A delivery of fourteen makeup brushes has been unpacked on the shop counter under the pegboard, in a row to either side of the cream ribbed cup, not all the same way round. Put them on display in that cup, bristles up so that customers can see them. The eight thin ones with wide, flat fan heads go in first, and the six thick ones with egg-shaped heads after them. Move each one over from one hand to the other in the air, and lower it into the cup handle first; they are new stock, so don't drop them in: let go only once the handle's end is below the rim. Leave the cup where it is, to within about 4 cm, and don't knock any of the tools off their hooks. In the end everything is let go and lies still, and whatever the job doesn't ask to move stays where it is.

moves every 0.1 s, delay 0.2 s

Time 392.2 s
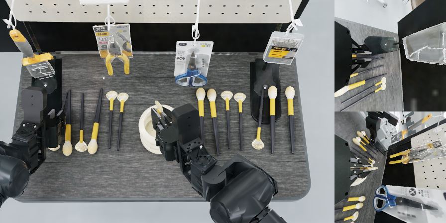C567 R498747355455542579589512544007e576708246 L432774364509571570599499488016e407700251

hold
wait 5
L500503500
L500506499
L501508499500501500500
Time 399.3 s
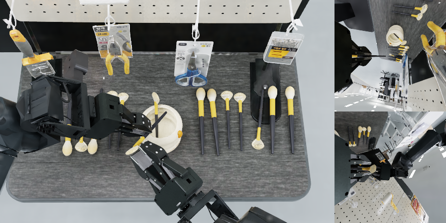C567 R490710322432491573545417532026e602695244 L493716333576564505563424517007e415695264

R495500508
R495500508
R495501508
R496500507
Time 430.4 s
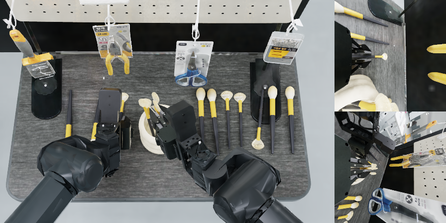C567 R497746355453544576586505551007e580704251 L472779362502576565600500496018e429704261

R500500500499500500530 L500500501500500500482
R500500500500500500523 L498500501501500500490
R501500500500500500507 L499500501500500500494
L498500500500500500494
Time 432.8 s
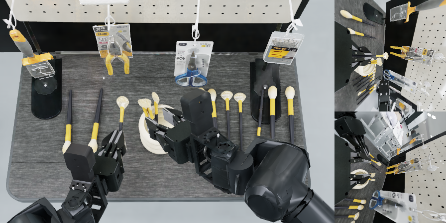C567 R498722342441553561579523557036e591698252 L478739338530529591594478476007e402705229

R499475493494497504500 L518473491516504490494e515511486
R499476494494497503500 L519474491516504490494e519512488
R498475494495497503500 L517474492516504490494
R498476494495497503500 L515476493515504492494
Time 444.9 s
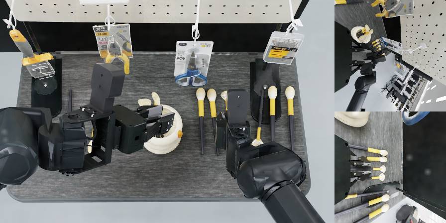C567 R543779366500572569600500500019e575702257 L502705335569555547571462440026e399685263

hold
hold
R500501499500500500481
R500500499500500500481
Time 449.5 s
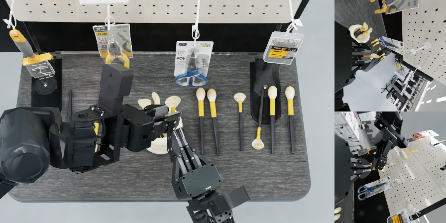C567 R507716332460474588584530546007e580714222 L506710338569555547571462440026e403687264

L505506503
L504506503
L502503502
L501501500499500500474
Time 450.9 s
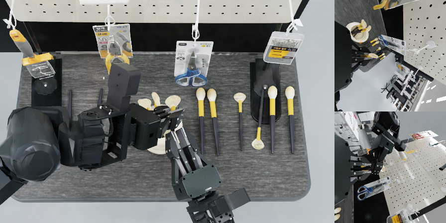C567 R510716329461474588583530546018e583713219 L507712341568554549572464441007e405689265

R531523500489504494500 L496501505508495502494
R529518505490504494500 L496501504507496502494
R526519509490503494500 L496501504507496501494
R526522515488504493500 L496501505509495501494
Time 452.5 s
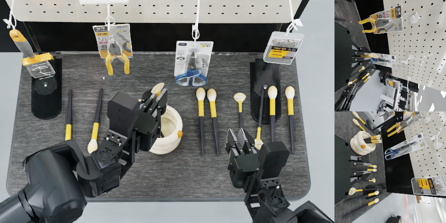C567 R545747344480540589597519513018e601702226 L500717353543530585590495456007e407698255

R514521520490505494500 L500533501495500500494
R510521521490504494500 L500529502495500500494
R507527521489504494500 L500528502496500499494
R505525522490504494500 L501529501496500499494
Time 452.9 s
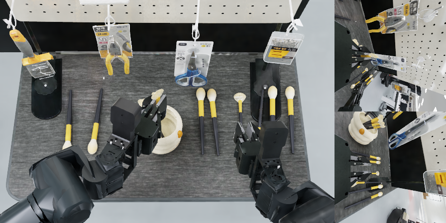C567 R550757350489555583599511506018e598702234 L499728354543534584590492457007e410700254

R503515515494502496500 L501520500497500500494
R502512512495502497500 L501514500497500500494
R502515511494502497500 L501513501
R500514511495502497500 L501514501498500499494
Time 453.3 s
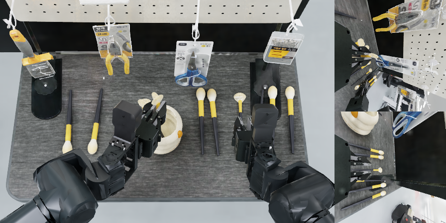C567 R552765357496564577600505501018e591703243 L499736355543537583590490458007e412702253

R500511510496501498500 L501512500498500499494
R501510507497501498500 L501509500
R502508506497501498500 L501507500498500500494
R501507504497501498500 L501507499
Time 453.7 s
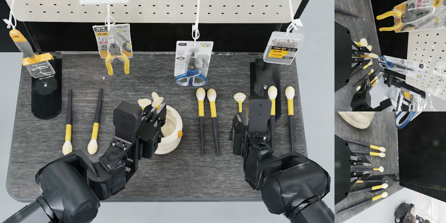C567 R551770360499569573600503499018e587703248 L499741355543538582590488458007e414702253

R501506505 L501505500
R501506505498501499500 L501505500499501499494
R501507504497501498500 L501506500
R501504503 L501504500e504504497
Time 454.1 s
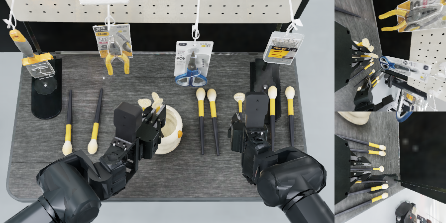C567 R552773362501571571600501498018e584702251 L499743355543540581590488458007e414703253

R501502501 L501502499
R502501500
hold
hold
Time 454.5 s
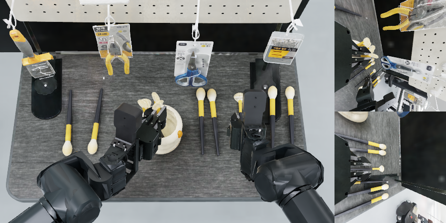C567 R551774363502572570600500497018e583702253 L499745355543540581590487458007e415704253

hold
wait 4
R500503500
R501506499
R500507499
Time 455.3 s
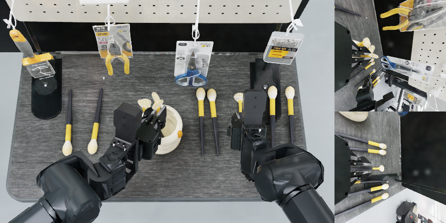C567 R552774363502572569600499497018e582702253 L499744355543540581590487458007e415704252

R500508499
R500509498
R501509498
R500508499
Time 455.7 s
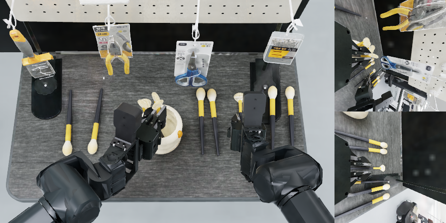C567 R552777363502572569600499497018e581702253 L499744355543540581590487458007e415704252

R500504499500499501482 L501500500499500500530
R499501499500499501482 L501500500499500500530
R501501499500500500490 L500498501500500500523
R500501499500500500494 L500498501501500500507
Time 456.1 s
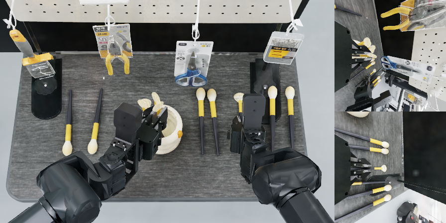C567 R552779363502572569600500498007e581702253 L500745355543541580590487458029e415704253

R500501499500500500494
R500500499500500500494
hold
hold
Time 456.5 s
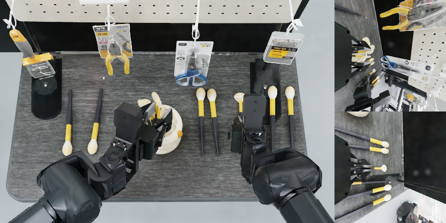C567 R552779362501572569600500498007e581702253 L500744355544540581590487458036e415704253

R500488493 L497496496
R499476486501500501494 L495490492
R495469482505498503494 L496487490
R493472477508498504494 L496487490
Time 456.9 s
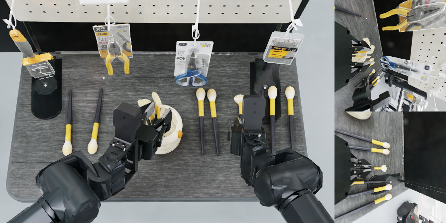C567 R551774359501572570600500498007e584703249 L499742354543540581590487458036e413703252

R492477475507498504494 L496488491499500500500
R490479475507497505494 L497488492498501500500
R489476476509497505494 L499486492498502499500
R489476475509497505494 L498485493498502499500
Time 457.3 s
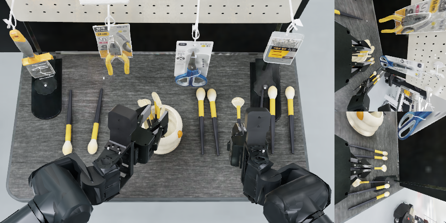C567 R548764351495564577600506502007e593703239 L497738350544542580590487458036e409702251

R485476477510497506494 L499484494498502499500
R483474480512497506494 L500483495497503498500
R484479483510496506494 L501485496498503498500
R481480485510496506494 L501485497498503499500
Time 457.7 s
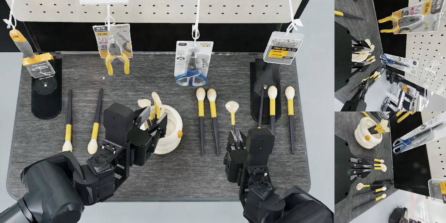C567 R541752341486549586599514508007e598704228 L497732347548544576587483455036e406699251

R479476489513496507494 L502485494496504499500
R482483491509496506494 L501486498498503499500
R480484493509496506494 L501484498498503499500
R475475495514496508494 L503482493495505498500
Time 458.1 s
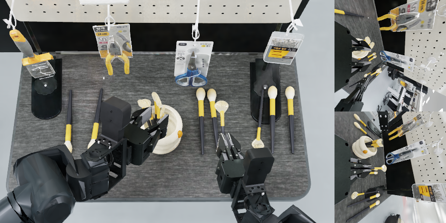C567 R534744338478533592597520516007e598705223 L498727345552547571585480451036e403696253

R471475493515495509494 L502477495496505498500
R472477492514495508494 L501479496497504498500
R483486495508497505494 L501487497498503499500
R482485495509497506494e484509494 L502484496497504498500
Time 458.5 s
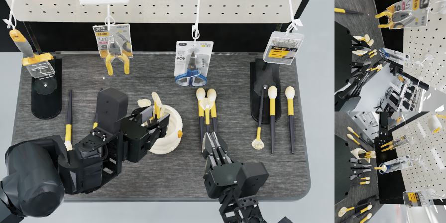C567 R524734336470513594593525527007e594708220 L499721342557550565581475448036e401694255

R477477495514496508494e478512495 L503479492494506497500
R472474494515496509494 L503472493494506497500
R472475495515496509494 L503471494494506498500e501491512
R474476495514495508494 L503473494495506498500
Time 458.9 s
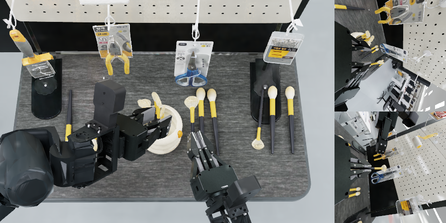C567 R516726333464493593589528536007e587711219 L500714338563554556576468444036e400690258

R477478496512496507494 L503475495495506497500
R487487499507498504494 L501486498497503499500
R494495501 L499494503
R500498501
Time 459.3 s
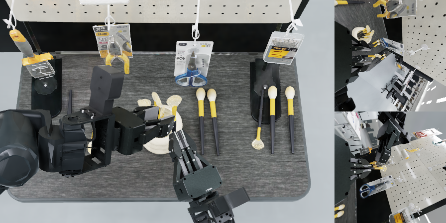C567 R507718332461475588584530546007e579714221 L501706336569556547571462441036e400687262

R500498501
R500498501
R500498501
hold
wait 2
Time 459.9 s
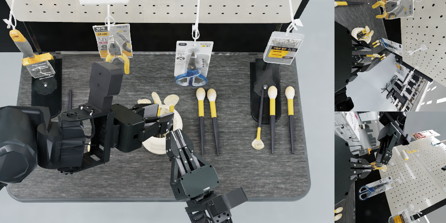C567 R507718332460475588584530546007e578714221 L501706336568556547571462441036e401687263

L505505503
L509510505
L510512505
L508510504
L507508503
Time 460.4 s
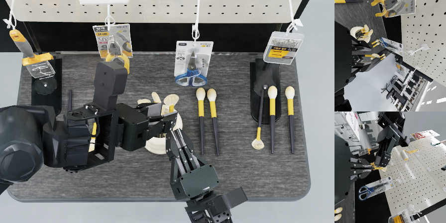C567 R507718332460475588584530546007e578714221 L504709338568556547571462441036e403688263

L506506503
L505506503
L504505503
L505506502
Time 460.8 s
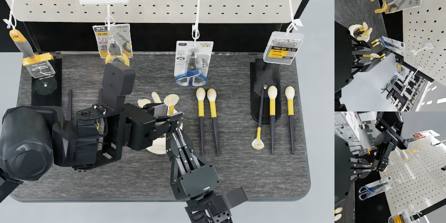C567 R507718332461475588584530546007e578714221 L506711339568556547571462441036e405689264

L503504502
L502502501500500500464
L501501501501500500464
L501501501501500500476
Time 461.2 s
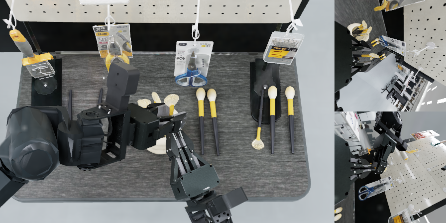C567 R507718332461475588584530546007e578714221 L507713340569556547571462441024e406690265

L500501500500500500494
L500501500500500500494
L500501500500500500494
R500500497500500500514
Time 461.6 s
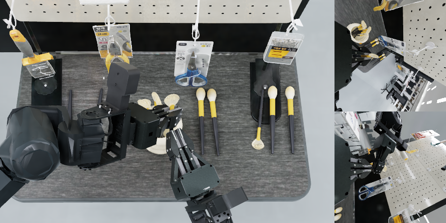C567 R507718332461475588584530546008e578714221 L508712340569556547571462441007e406690265

R501501495500500500513
R511504487500500500510 L499501502502499500494
R522508480 L497500505505497501494
R530515488495502498500 L496501504507496502494
R533519501492504496500 L496501504508496502494
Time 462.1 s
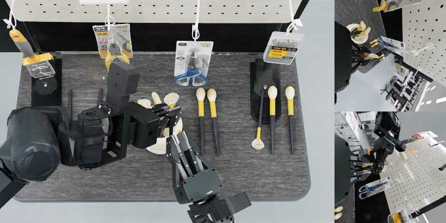C567 R511718328461474588584530546018e581714219 L507712341567554550573465441007e406690264

R533517507492505495500 L496501504507496501494
R531517511491505495500 L495501505507496501494
R530517515490505495500 L495501505508496502494
R530516518491505495500 L496501505508496502494
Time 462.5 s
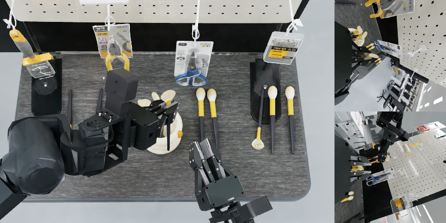C567 R523726329465487593588530537018e589711216 L505712344563549561577473442007e405692261

R520509513495503496500 L498501502505498501494
R519509513494504496500 L497502502504497501494
R524514516491505496500 L496500505507496501494
R529514519491505495500 L496501505508496502494
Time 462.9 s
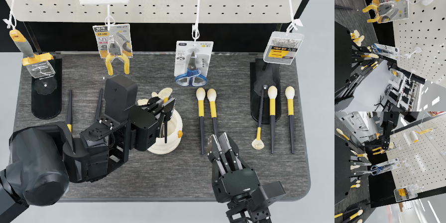C567 R532732335470500595591528529018e594708217 L503712346558544568580480444007e405694259

R520508513495503496500 L498502502504498501494
R520508513495504496500 L498501502504498501494
R525515516492505496500 L496500505507496501494
R530515520491505495500 L496501505508496502494
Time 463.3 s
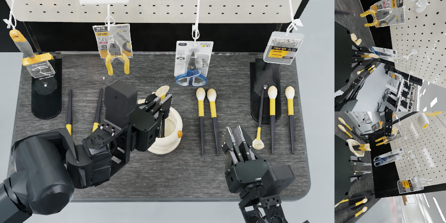C567 R540737341475512596594526521018e597706219 L502712349554539574583486446007e405695257

R521509514494504496500 L498502502504498501494
R520509514494504496500 L498508503503497501494
R524516516491505495500 L496514507504496501494
R530517521491506494500 L497520506504496502494
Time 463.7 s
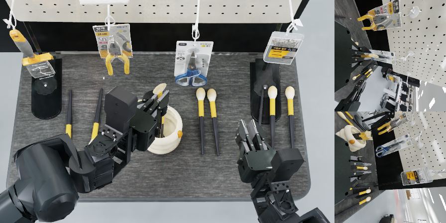C567 R549743346482524595597522513018e599704223 L500712351550533580586493450007e406697255

R520509515495504497500 L498514503502497501494
R516512515494504497500 L500518501499499500494
R516521518491505495500 L500524503497500501494
R519523523490506494500 L500531502496500501494
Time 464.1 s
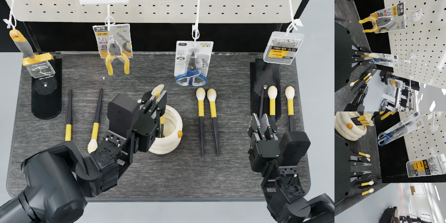C567 R558749352489535593598518505018e599703228 L500719353546530583588495453007e408699254

R511512515494503497500 L500518501
R506514514494503497500 L500519501497500501494
R506525517491505496500e480505521 L500523502496500501494
R505527521491505496500e475504525 L500526502496500500494e510507497
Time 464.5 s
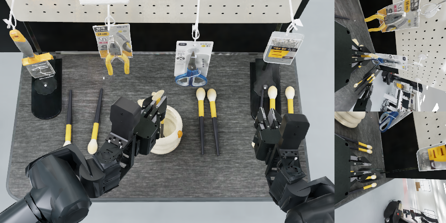C567 R564757359497545589599511497018e595703236 L500728353546535582588494453007e410701253

R504516516494504497500 L500517502497500500494e508506497
R503513513495503497500 L499515502
R501514512495503497500 L499513503498499500494
R499514510496502498500 L499514502
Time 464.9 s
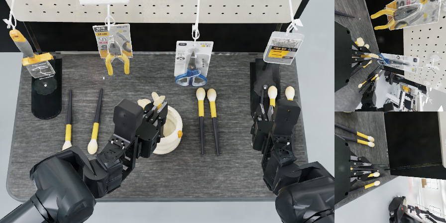C567 R565765366505554584599506491018e588704243 L500736354546538580588493453007e412702253

R499511509497502498500 L501511500498500500494
R500510506497501498500 L501509500
R500507505497501499500 L501507500498500500494
R501506504 L500506500
